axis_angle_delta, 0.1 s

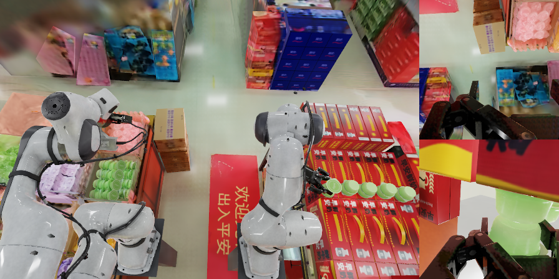R 249 -631 241, -51 -86 1, 85 -51 -13, 62. L 350 328 595, 49 0 -87, 2 100 1, 88. Camera -142 -35 1321, 51 1 -86, 4 -100 1

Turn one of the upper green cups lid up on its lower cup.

right position: 0.1 0.0 -0.6; rotation: 0.67 -0.61 -0.42 0.3; gripper: 4.5
